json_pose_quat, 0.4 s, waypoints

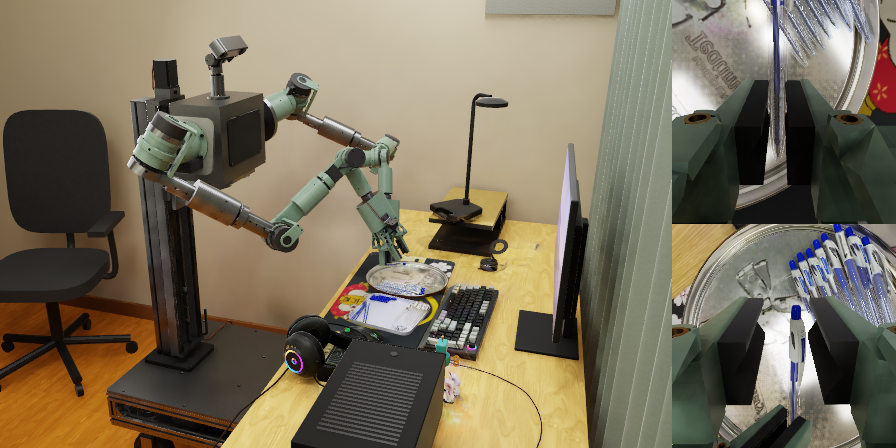R 511 62 120, 50 12 -86, -41 -84 -35, 22. L 449 119 59, 15 -41 -90, -63 -74 23, 8. Camera 943 -1674 859, -32 88 -34, 94 35 0
{"right": {"position": [0.511, 0.062, 0.120], "rotation": [0.127, -0.931, 0.251, -0.234], "gripper": 0.022}, "left": {"position": [0.449, 0.119, 0.059], "rotation": [0.174, 0.923, -0.313, 0.140], "gripper": 0.008}}

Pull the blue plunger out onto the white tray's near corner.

{"right": {"position": [0.513, 0.061, 0.114], "rotation": [0.125, -0.931, 0.252, -0.235], "gripper": 0.023}, "left": {"position": [0.449, 0.122, 0.058], "rotation": [0.178, 0.921, -0.315, 0.144], "gripper": 0.000}}
